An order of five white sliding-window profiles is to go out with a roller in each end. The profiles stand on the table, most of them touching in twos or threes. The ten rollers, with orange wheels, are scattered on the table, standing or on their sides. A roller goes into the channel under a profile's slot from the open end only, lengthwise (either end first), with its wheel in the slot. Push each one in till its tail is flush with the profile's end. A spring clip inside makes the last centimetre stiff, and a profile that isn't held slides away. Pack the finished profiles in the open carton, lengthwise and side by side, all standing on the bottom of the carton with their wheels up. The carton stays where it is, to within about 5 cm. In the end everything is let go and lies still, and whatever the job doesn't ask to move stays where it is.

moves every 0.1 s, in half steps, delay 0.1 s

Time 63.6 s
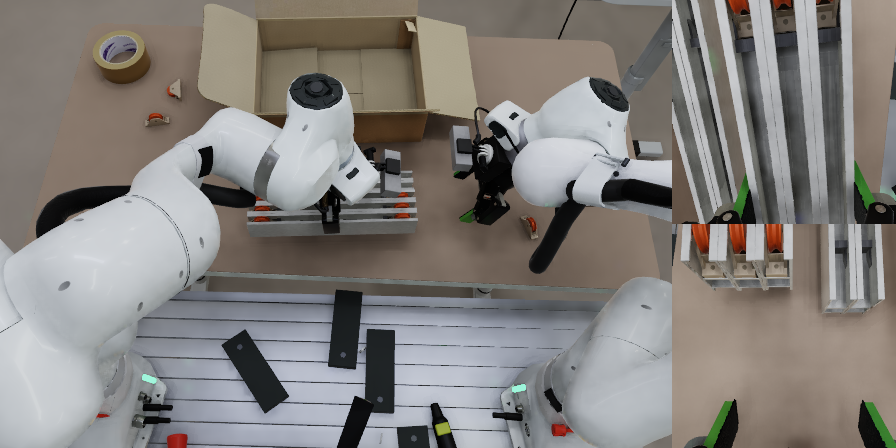C564 R555745381456590500499500600088e633631290 L495737373505600500501500400064e420630287

L504424525
L504422525
L504424525
L504424525e489492514
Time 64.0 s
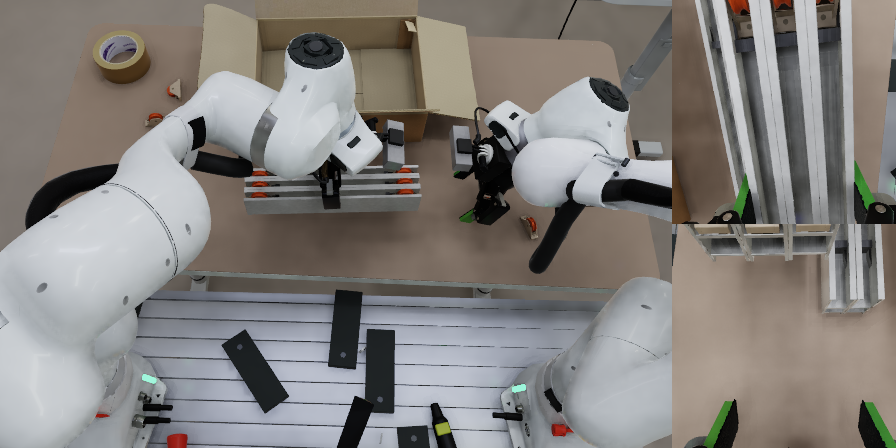C564 R555745381456590500499500600088e633631290 L496724378505600500501500400064e420629287

L502424527e491492519
L503426527
L503426527
L505428531
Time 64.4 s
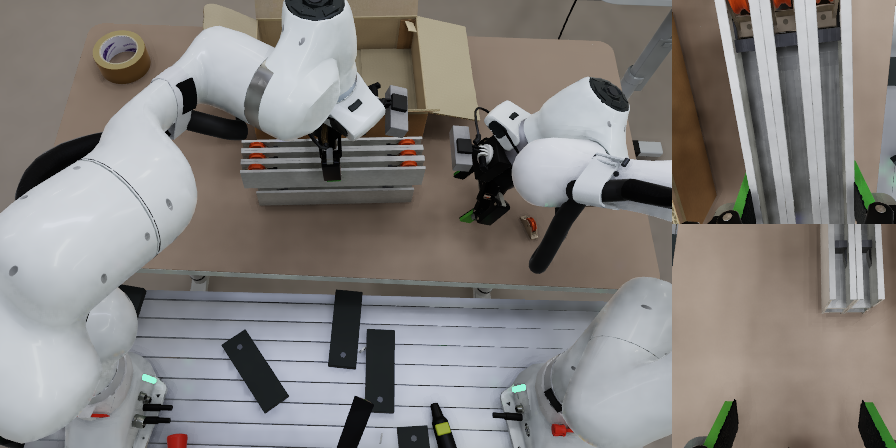C564 R555745381456590500499500600088e633631290 L496710383505600500501500400064e418628291

L504430537
L504442537
L504452545
L507458552
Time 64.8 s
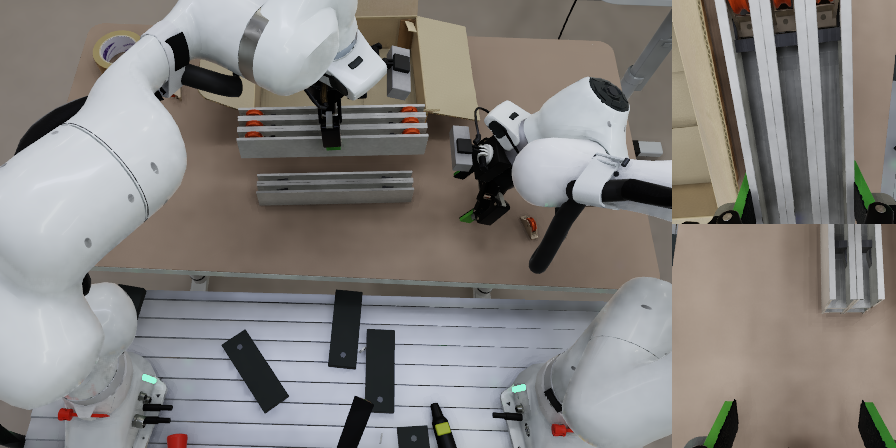C564 R555745381456590500499500600088e633631290 L496699391505600500501500400064e417627298

L508462550
R491506507500500490500 L507472556
R480514511499500480500 L508482560
R475518514500500476500 L509482564
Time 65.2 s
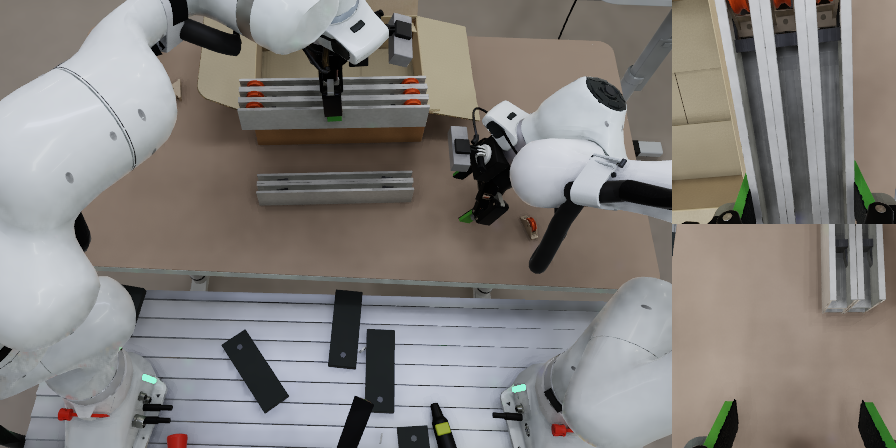C564 R554745382460591500499500600088e631630291 L497694401504600500501500400064e414626312

R475516516500502476500 L506482570
R484512513500502478500 L509488568
R480514513500500476500 L511492569e477538610
R480516513500500476500 L506490570e510534571
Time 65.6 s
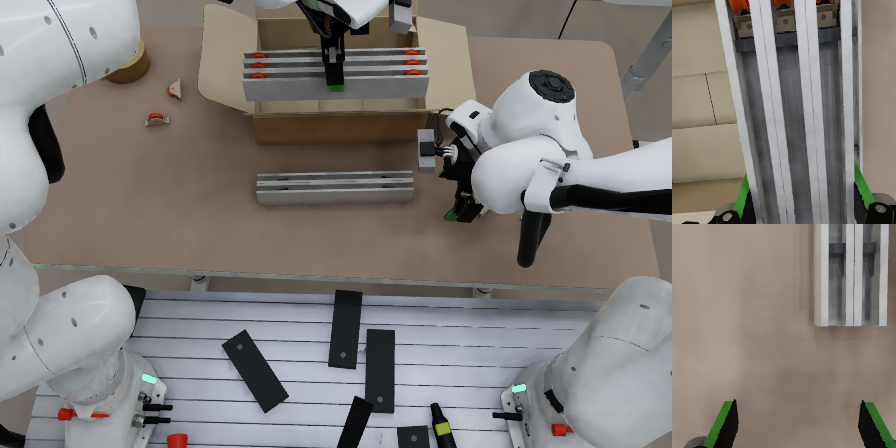C564 R549749384475597500499500600088e618625298 L498694416505600499501499400064e402629339

R477516514500500476500 L505482568
R480514513500500478500 L507488568
R477516514498500477500 L506510570
R477518514498500473500 L505516564
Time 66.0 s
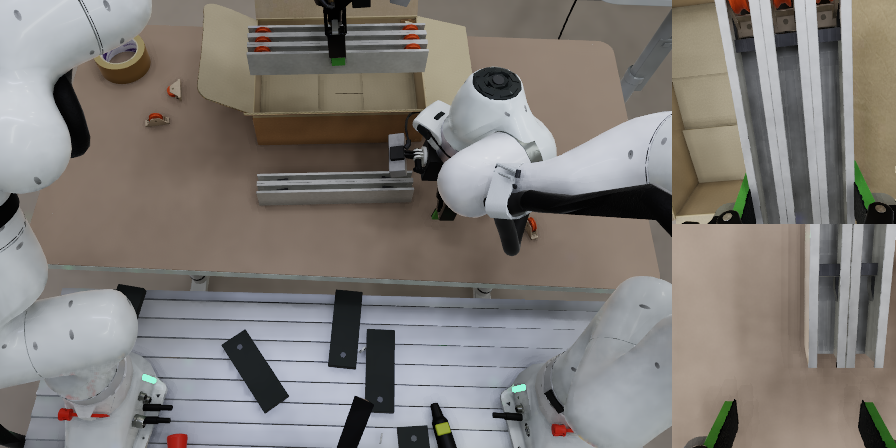C564 R545752386489599501499499600088e607623303 L499694428505600500501500400064e404636352

R478514512500500478500 L504512547
R486506508500500488500 L503522541
L503534541
R506498499 L505542539
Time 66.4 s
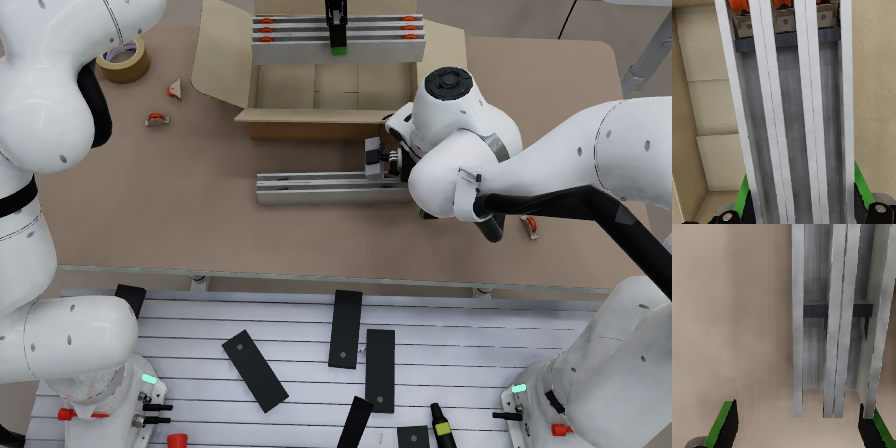C564 R541754388503600500499500600088e597623308 L499702440504600499501499400064e407644361

L506544536
L503536529
L502532525
L505526521
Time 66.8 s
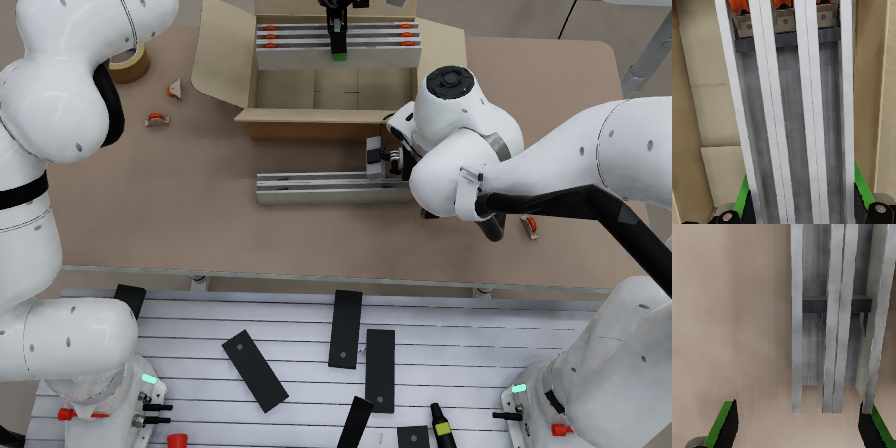C564 R541754388503600500499500600088e597623308 L500713447504600499501499400064e408649366

L503518517
L502510513
L503506509
L503504507
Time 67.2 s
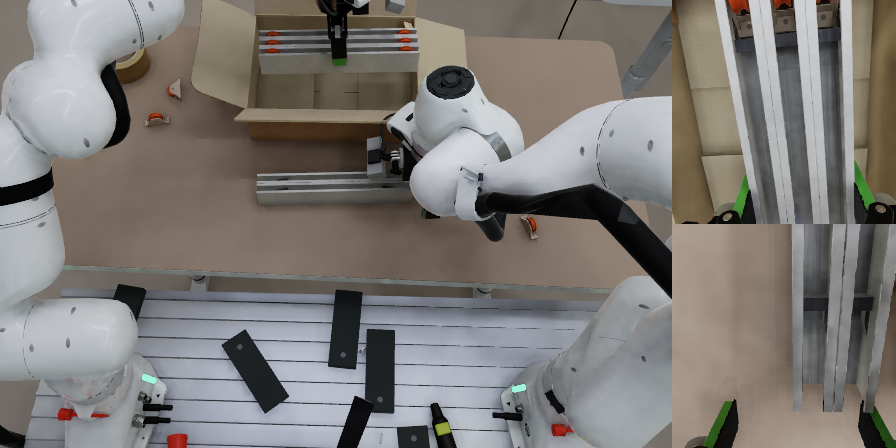C564 R541754388503600500499500600088e597623308 L500719449504600499501499400064e409652368

L503502507
L501500508
L501502508
L501502508
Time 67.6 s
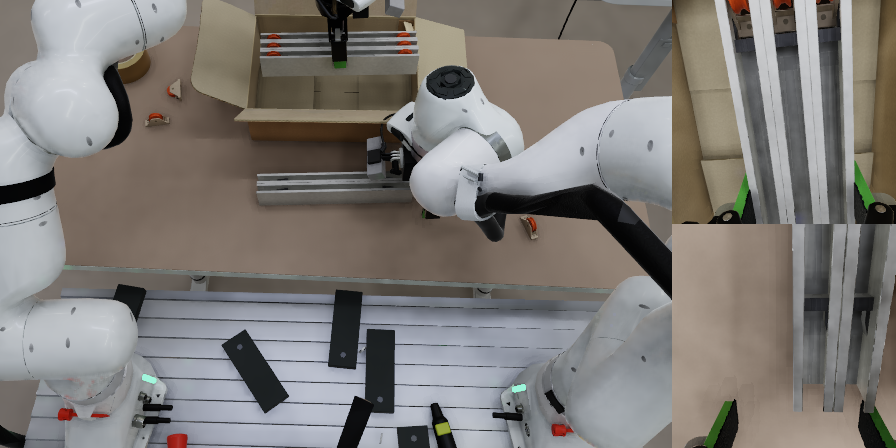C564 R541754388503600500499500600088e597623308 L500722450504600499501499400064e409653369

L501498504e507496495
L502490502e508492491
L502486500
L502486500
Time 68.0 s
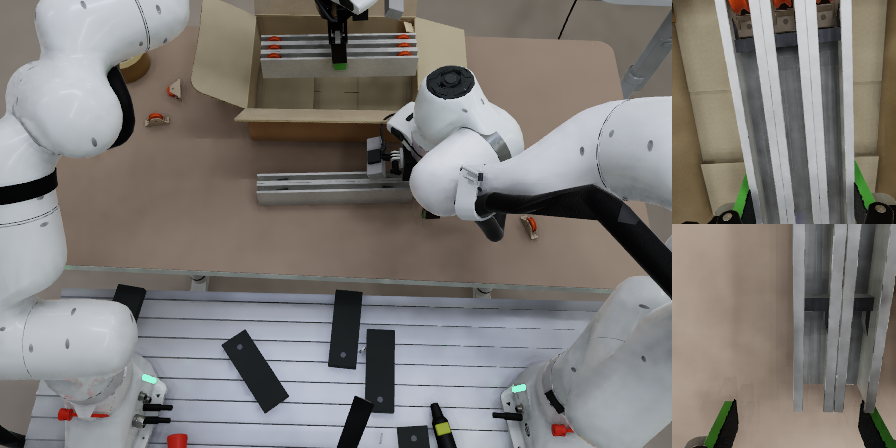C564 R541754388503600500499500600088e597623308 L500724451504600499501499400064e410653369

L500488502
L502488502
L502488500
L502488500
R469502501 L500504512
R439504502 L498520522
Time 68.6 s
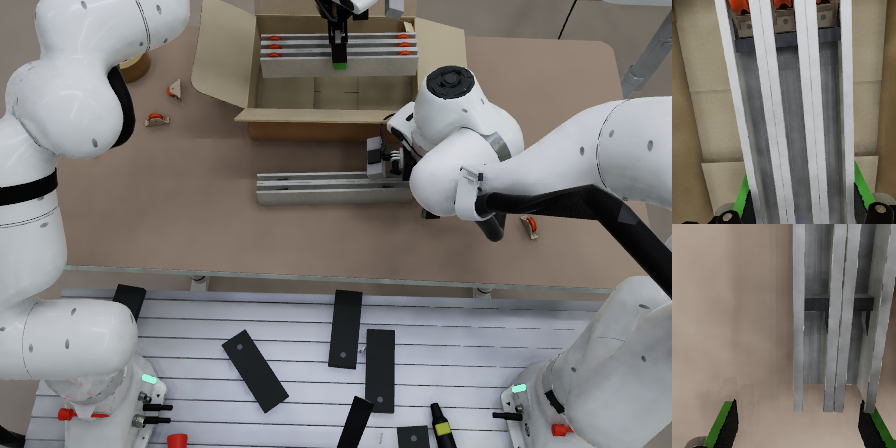C564 R541754388503600500499500600088e596623309 L500724451504600499501499400064e410653369

R433506503 L500524526
R437506503 L502522523
R438502504 L501522518
R439500502 L502522514
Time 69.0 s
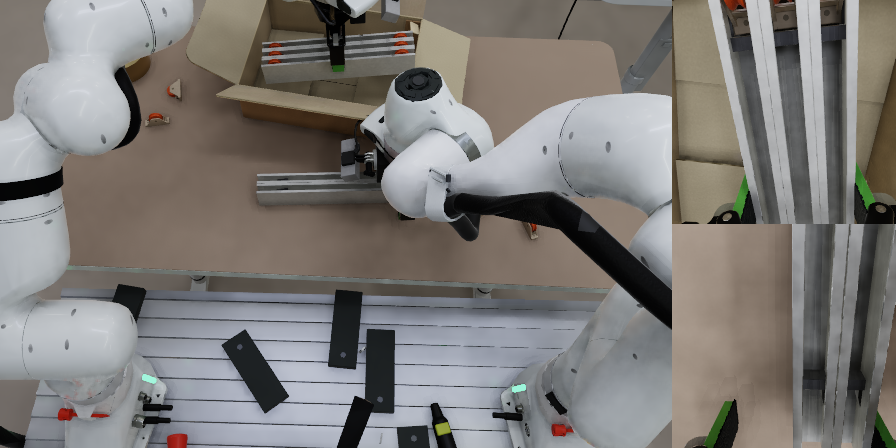C564 R528755388503600500499500600088e589624312 L499730455504600499501499400065e410657372

R435504501 L502530513
R434504505 L502532511
R438502504 L503528507
R449502503 L503536505
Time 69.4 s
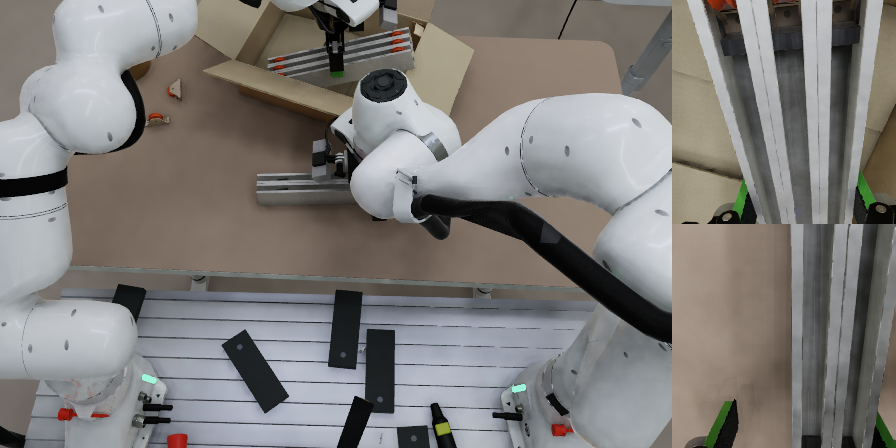C564 R516756388503600500499500600088e581626314 L499737458504600500501500400065e411660374

R457498505 L508552503
R469496505502500500460 L510560500
R500500500 L500500500500500500490
R500500500500500500504 L500500500
